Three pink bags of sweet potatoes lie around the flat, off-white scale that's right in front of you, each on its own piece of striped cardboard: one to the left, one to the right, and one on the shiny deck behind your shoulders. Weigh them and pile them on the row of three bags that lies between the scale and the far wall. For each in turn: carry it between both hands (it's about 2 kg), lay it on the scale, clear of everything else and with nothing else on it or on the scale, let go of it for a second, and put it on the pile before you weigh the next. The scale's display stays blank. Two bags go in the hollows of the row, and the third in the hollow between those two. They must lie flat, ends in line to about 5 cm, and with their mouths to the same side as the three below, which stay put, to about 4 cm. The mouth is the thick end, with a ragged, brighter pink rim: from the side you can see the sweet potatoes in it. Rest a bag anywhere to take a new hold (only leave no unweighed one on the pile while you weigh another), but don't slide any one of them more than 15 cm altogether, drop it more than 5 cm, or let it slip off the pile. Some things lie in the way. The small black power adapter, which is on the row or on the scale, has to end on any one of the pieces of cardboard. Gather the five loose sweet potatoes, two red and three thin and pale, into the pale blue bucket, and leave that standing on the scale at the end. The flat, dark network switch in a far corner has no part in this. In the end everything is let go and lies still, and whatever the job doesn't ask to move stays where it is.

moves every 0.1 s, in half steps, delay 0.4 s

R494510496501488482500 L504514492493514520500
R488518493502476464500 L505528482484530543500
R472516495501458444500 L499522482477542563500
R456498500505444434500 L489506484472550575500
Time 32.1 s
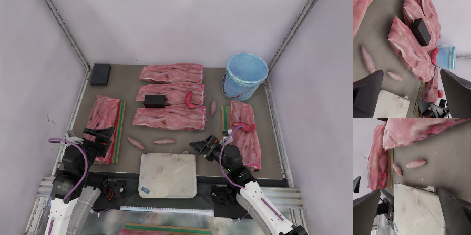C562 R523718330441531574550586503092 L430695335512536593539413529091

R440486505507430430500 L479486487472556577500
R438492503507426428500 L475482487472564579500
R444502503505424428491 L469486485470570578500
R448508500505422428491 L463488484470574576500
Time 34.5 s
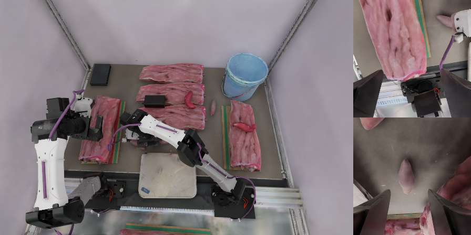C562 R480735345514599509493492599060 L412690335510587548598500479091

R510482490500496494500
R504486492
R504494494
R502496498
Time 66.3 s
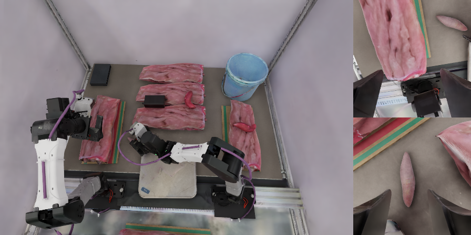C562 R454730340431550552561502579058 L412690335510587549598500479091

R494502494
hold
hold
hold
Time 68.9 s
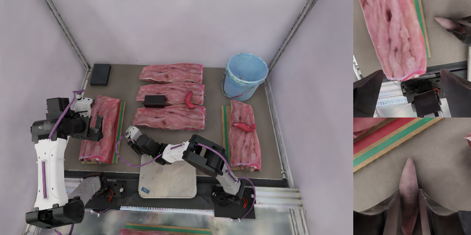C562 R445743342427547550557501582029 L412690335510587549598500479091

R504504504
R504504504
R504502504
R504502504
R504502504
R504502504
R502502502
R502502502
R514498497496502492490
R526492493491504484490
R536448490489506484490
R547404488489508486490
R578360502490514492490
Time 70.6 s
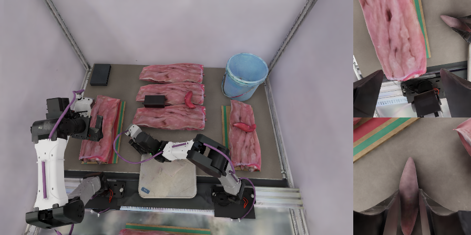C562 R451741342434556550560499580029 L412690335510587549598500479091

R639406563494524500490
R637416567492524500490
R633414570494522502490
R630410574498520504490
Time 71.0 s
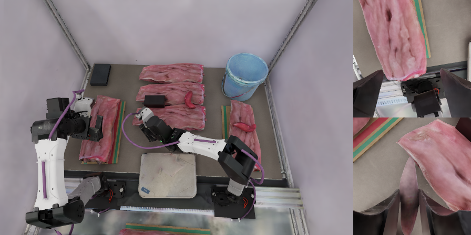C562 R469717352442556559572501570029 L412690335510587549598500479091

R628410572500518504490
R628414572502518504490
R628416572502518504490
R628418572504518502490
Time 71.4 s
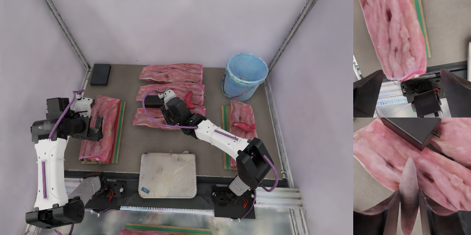C562 R494709367458562567585501553029 L412690335510587549598500479091

R628424572504518502490
R626438576504518500490
R624452576500518500490
R626456576502518500490
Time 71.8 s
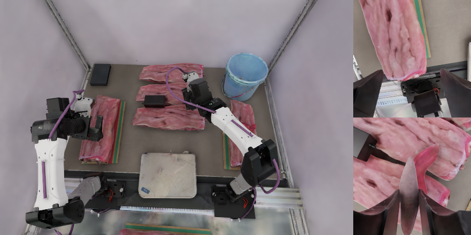C562 R519699382473563573594501535029 L412690335510587549598500479091

R626452578504518502490
R628448578508518502490
R628446580510518502490
R622452578512518501490
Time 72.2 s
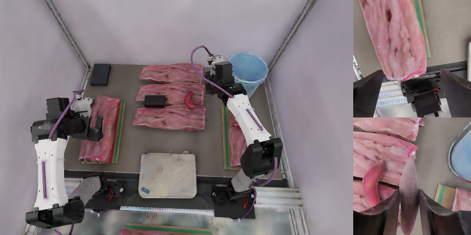C562 R548690398490563577599499514029 L412690335510587549598500479091

R616458577514518501490
R589470562512514501490
R567478553510510502490
R544486546510508502490
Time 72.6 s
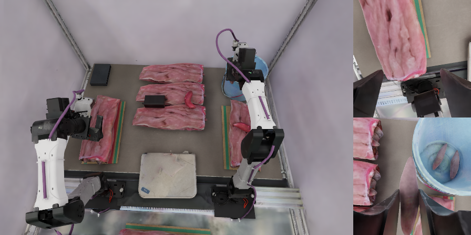C562 R574685412505561579600498496029 L412690335510587549598500479091

R536486548512508501490
R518498547510504502490
R508508546508502504490
R498526540506500504490
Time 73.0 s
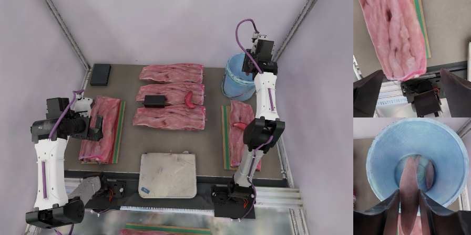C562 R591685420514560579599498484029 L412690335510587549598500479091

R494538538504498504490
R490556541500496504490
R486576549498496504490
R488592547496496506490
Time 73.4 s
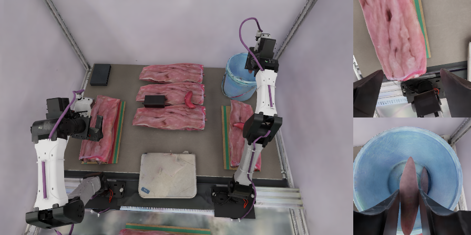C562 R597690427518560578598498480029 L412690335510587549598500479091

R486592543496496506490
R486574537498496506490
R486560535502496504490
R486548533504496504490
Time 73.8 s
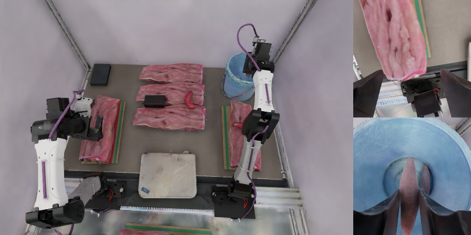C562 R598703429517566573598498479029 L412690335510587549598500479091

R486532533508496504490
R485506531512496501514
R483486529514496501513
R483476527514496501513
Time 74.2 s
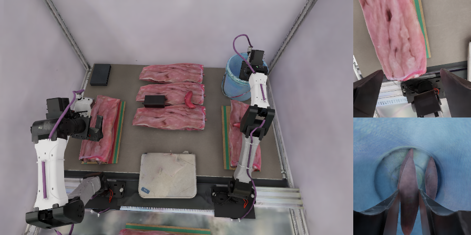C562 R598722431516574565598498479029 L412690335510587549598500479091

R483478523514496501500
R483478523512496501500
R481478521512496501500
R483482517510496504500
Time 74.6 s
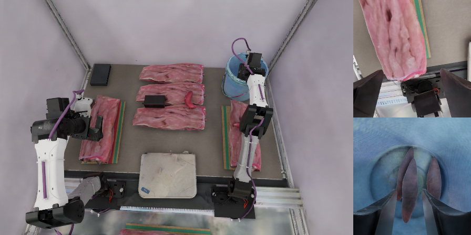C562 R598727432516575565598498479041 L412690335510587549598500479091

R485484513508496504500
R488488509504496502500
R488492503
R490494500
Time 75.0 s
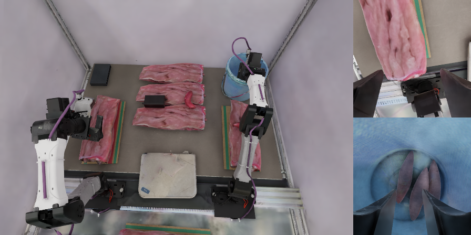C562 R599726434516573567598498479041 L412690335510587549598500479091

R492494500
R492494500
R494494500
R494494498
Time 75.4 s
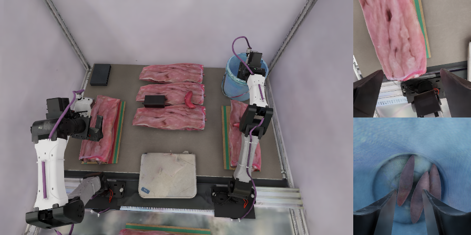C562 R598725435516572568598499479041 L412690335510587549598500479091

R496496498
hold
R502500496
R502500496
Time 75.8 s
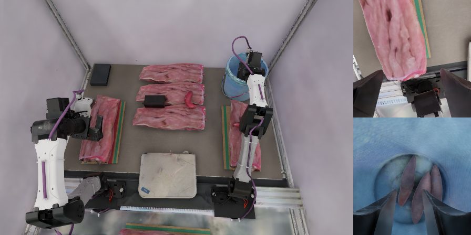C562 R598724435515571569598499480041 L412690335510587549598500479091

hold
hold
hold
hold
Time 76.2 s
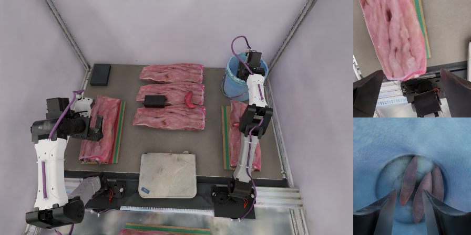C562 R597724435514571569598499480041 L412690335510587549598500479091

hold
R502480496504500500500
R500462494
R499412488512500497500
R499364482520500497500
R497312470528500495500
R494280462534498492500
R494318450521490485500
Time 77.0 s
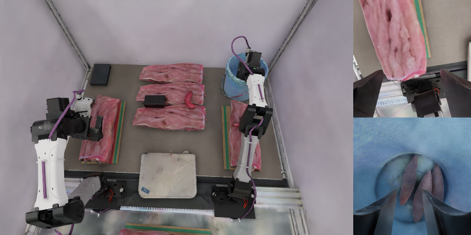C562 R597725434514572568598499480041 L412690335510587549598500479091

R493380442505482478500
R488446422480466465500
R483484405464454456500
R474494377451444448500
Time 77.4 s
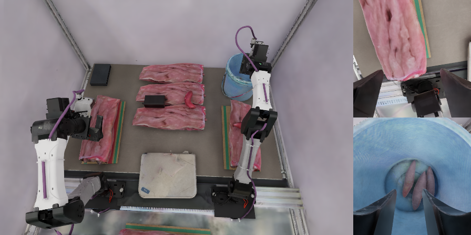C562 R597701431516563576598499480041 L412690335510587549598500479091

R467488353447440444500
R462492340443438445511
R466502335439438443511
R472526339433438443515
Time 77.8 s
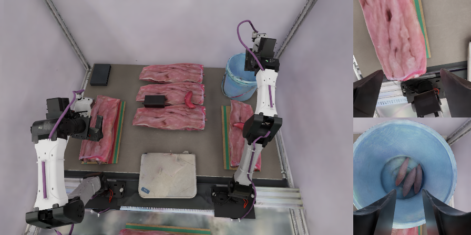C562 R596688420514565574598481498041 L412690335510587549598500479091

R480546341429440443508
R484560343425442444513
R487558344423442446508
R489548348427442445511
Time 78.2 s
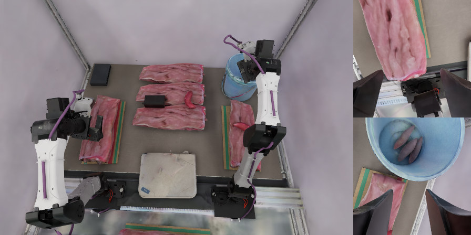C562 R589683398511578561586462533054 L412690335510587549598500479091

R491542352427442447506
R495542354427440447500
R497540358427440447500
R500544374429440449500
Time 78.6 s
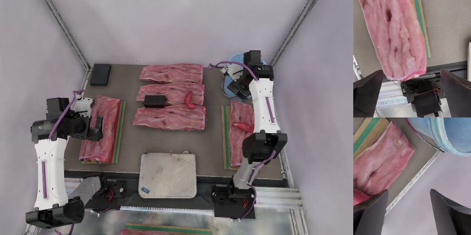C562 R585689380516590540565460565067 L412690335510587549598500479091

R501546388432442451500
R506540420442454461500
R511534443452466468500
R518518463469480477500
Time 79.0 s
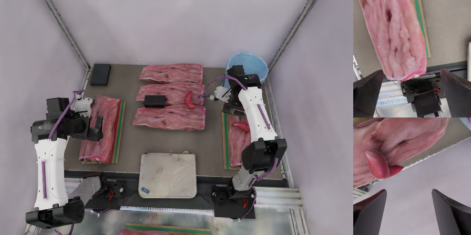C562 R581694361527595518533474590072 L412690335510587549598500479091

R519512471477488481500
R517510473481492485500
R515508475481494489500
R513508475483496489500
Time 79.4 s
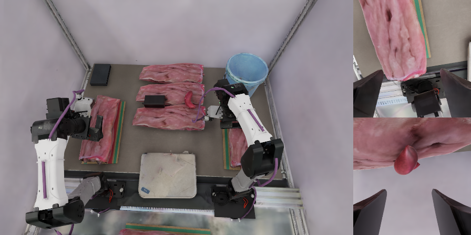C562 R578699352539592505509491599072 L412690335510587549598500479091

R513508475484498491500
R513508477486498491500
R507506484490498494500
R504504492494498496500
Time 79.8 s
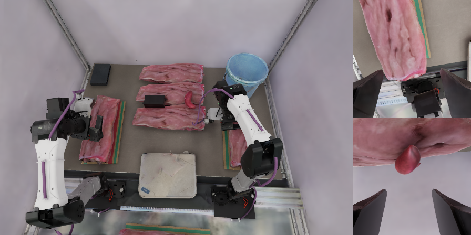C562 R579700351541591504506493600072 L412690335510587549598500479091

hold
hold
hold
hold
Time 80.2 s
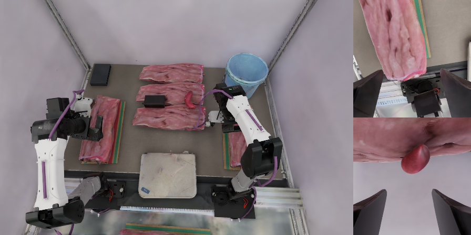C562 R581700348545590499504499600072 L412690335510587549598500479091

R503520516504500504500
R505540530510500508500
R515564527510502508500
R523578527510504508500
R525576515506506508500
R520568509504506508500
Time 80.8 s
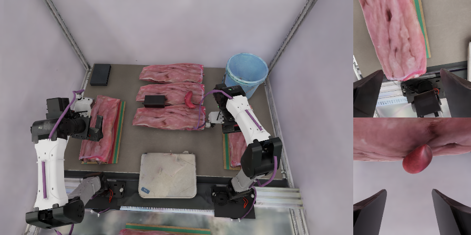C562 R581701348545589498503500600072 L412690335510587549598500479091

R509546514506504508500
R501530516508502508500
R499516518508502506460
R499512514506502506460
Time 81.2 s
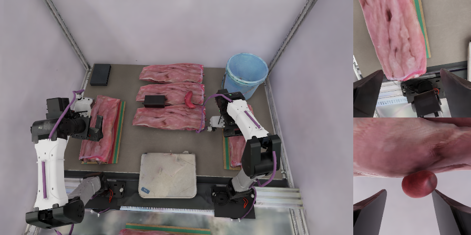C562 R585713347545589496504503600072 L412690335510587549598500479091

R499510512506504506460
R498508508504504506460
R498508508504504506460
R498508508504504506460
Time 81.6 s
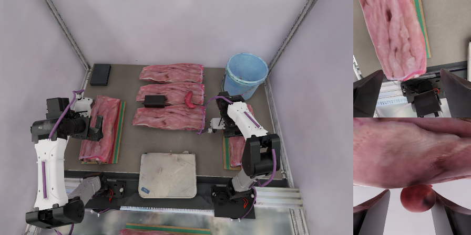C562 R585715348544590497504502600052 L412690335510587549598500479091

R498506506
R498506506
R496506504
R496504504
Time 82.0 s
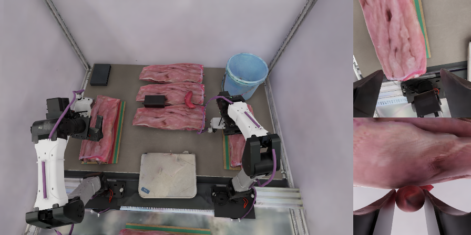C562 R585716348544590497504501600043 L412690335510587549598500479091

R494504502
R496504502
R496504502
R496504502
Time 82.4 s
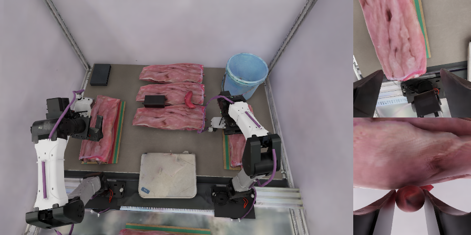C562 R586716349543590497505500600043 L412690335510587549598500479091

R496504502
R496504502
R496504502
R496502502
R496504502
R496502502
R498502502
R498502502
R498502502
R496486496498500502490
R494468492496502504490
R490450502509510512490
R486432511521516517490
R494408538541528524490
R509388560555540525490
R526368589567550527490
R533364607571554529490
R534370619574554531490
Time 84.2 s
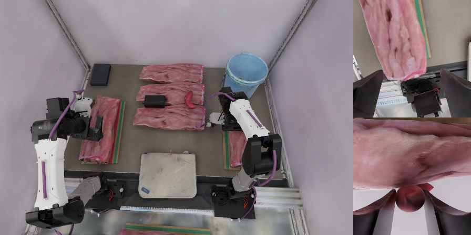C562 R581713353531595503511493599043 L412690335510587549598500479091

R532380625572554531490
R532382629574554535490
R532372635576556536490
R535366642580556540490
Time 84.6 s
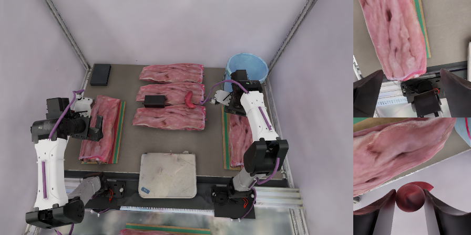C562 R583699368517595527534468588043 L412690335510587549598500479091

R539362648584558542490
R541378646580554544490
R543392644576552544490
R540414626566548541490
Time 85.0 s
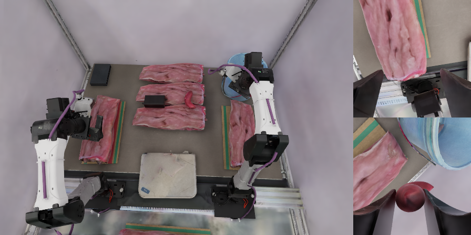C562 R586686392508582557564452560043 L412690335510587549598500479091

R539428606558544537490
R534446576543538530490
R535450558535532522490
R534460540527526513490
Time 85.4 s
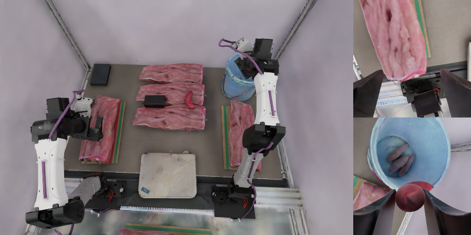C562 R589679413506565576583454533043 L412690335510587549598500479091

R533472528518522505490
R535488520512518501490
R535502522508516500490
R539522526504516498490
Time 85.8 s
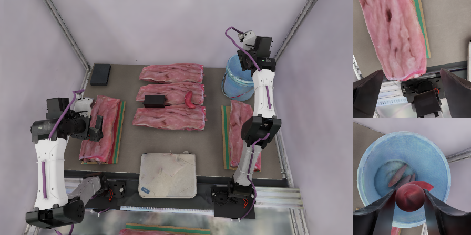C562 R591684427506557582593467515043 L412690335510587549598500479091

R541538528502516498490
R541546528500514498490
R541546528500514496490
R537548526500514496490
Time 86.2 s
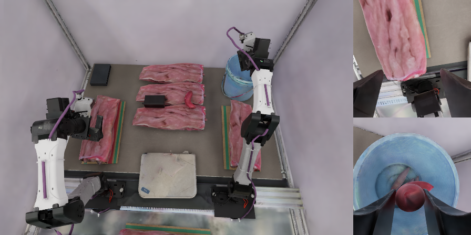C562 R592692430506559580595471514043 L412690335510587549598500479091

R535550524498514496490
R527542521500514494490
R523536517500514494490
R519512513502514492490
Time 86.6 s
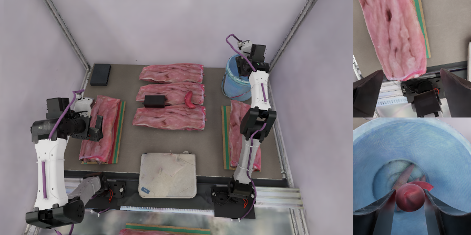C562 R594708433505566575596475516043 L412690335510587549598500479091

R514498509504512492490
R516480507506512490514
R520466505508514490513
R520466505508514490513
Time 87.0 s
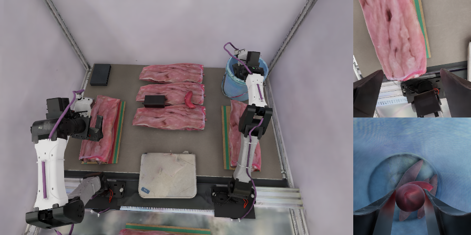C562 R594725435504572569596479517043 L412690335510587549598500479091

R520468501506514490500
R520470501504512490500
R520470499504512490500
R518470499504512490500
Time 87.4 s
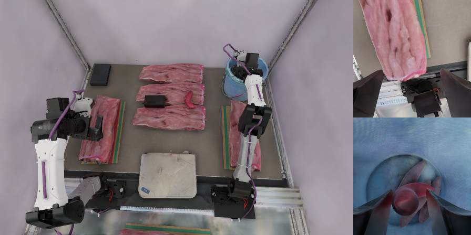C562 R594727435504572569596479517054 L412690335510587549598500479091

R516472499504510490500
R512472499504508492500
R508472500504504494500
R504474502
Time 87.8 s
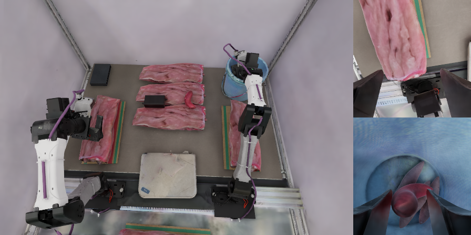C562 R595726436505572570596478515055 L412690335510587549598500479091

R502478500
R500482498
R498490496
R496490496
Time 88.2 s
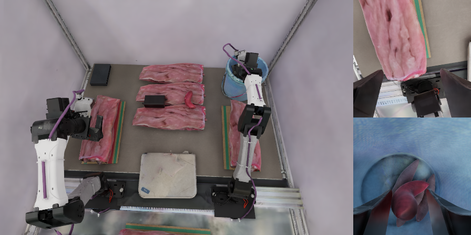C562 R597726436510571569596475512055 L412690335510587549598500479091

R496492496
R496492496
R498496496
R498502496
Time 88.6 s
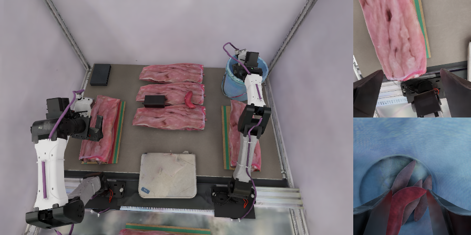C562 R597724436511570570596474511055 L412690335510587549598500479091

R498510496
R498514496
R498516496
R498514498
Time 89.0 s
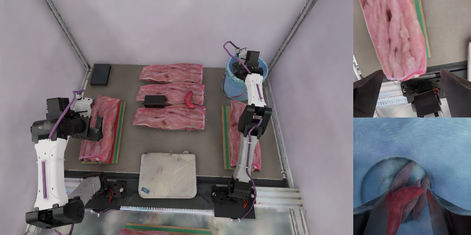C562 R597722436512569571596473510055 L412690335510587549598500479091

R504496498500498502500
R508474498504498500500
R512420491512500497500
R515368483520500495500
R507314472530500493500
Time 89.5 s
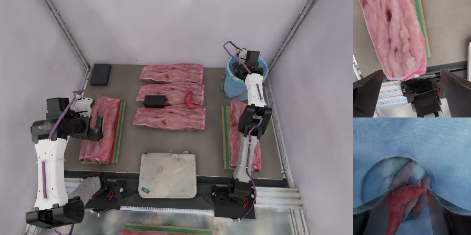C562 R597722436511570571596474511055 L412690335510587549598500479091

R498282464536500490500
R496284468540504492500
R497308478542508494500
R489384481532514500500
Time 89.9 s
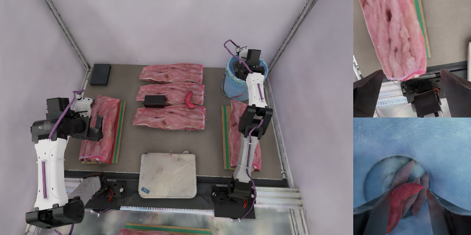C562 R596711434511567574596473511055 L412690335510587549598500479091

R475438485526520507500
R428488469519522513500
R388506459519522517500
R359510447523520521506
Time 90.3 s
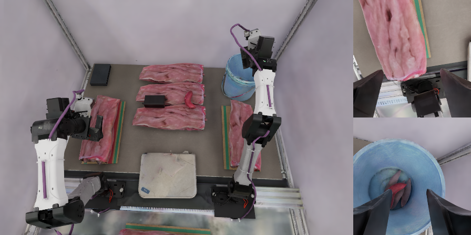C562 R596679429513550586594467504055 L412690335510587549598500479091

R349500443529520523506
R357496443535522522509
R365500442535524524505
R367510440535524526508
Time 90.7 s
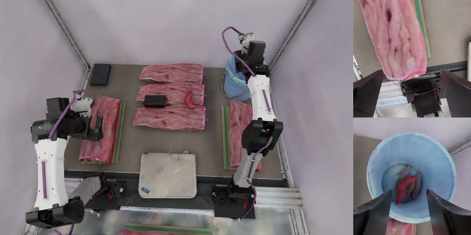C562 R583683420515552584596472500056 L412690335510587549598500479091

R369516438535524528505
R369518434537524528506
R369518432539524530500
R369524432537518530500
